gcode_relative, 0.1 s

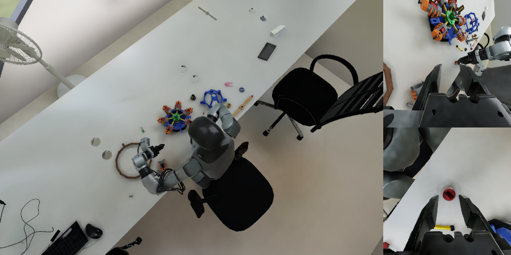R 111 -4 35, -16 20 -97, 74 67 1, 38. L 219 171 151, 6 -78 -62, -46 -57 68, 35. Camera -76 196 1235, 23 -20 -95, -68 -74 -1

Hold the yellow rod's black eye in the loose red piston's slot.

T1 G91 G1 X0.7 Y0.0 Z2.5 A0.0 B0.0 C0.0 S39.2
T2 G91 G1 X0.0 Y0.0 Z0.0 A0.0 B0.0 C0.0 S35.0
